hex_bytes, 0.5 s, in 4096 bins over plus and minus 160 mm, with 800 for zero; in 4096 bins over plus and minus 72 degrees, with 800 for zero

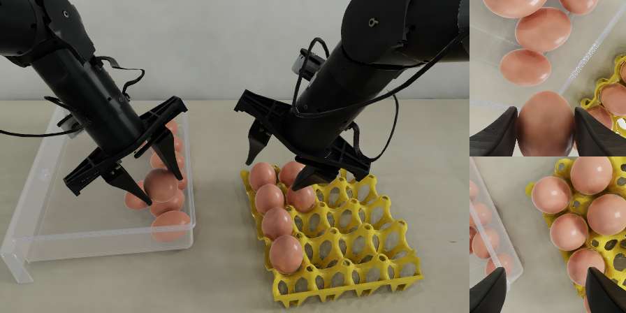R 55 321 350, -33 91 24, 87 39 -30, 60. L -97 345 344, 42 91 -6, 73 -30 62, 42. Camera 457, 0 66 75, 100 -1 0

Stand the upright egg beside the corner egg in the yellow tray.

6875EB78D9DB81A6C262D67194E88F67C6EC57AA36
